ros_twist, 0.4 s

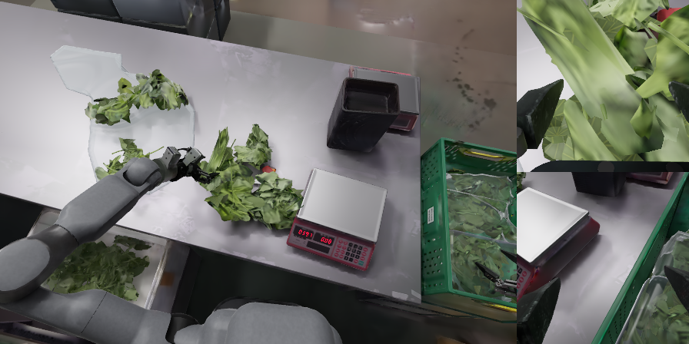R 300 -577 288, 70 39 -59, 48 -88 -2, 88. L 557 269 147, 53 -47 -70, -68 -74 -2, 88. Camera 103 37 1076, 43 5 -90, 12 -99 0

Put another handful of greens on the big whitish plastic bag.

right_twist: {linear: {x: 0.000, y: 0.000, z: 0.000}, angular: {x: 0.00, y: 0.00, z: 0.00}}
right_gripper: {position: 0.088}
left_twist: {linear: {x: 0.013, y: 0.016, z: -0.018}, angular: {x: 0.00, y: 0.03, z: -0.05}}
left_gripper: {position: 0.088}
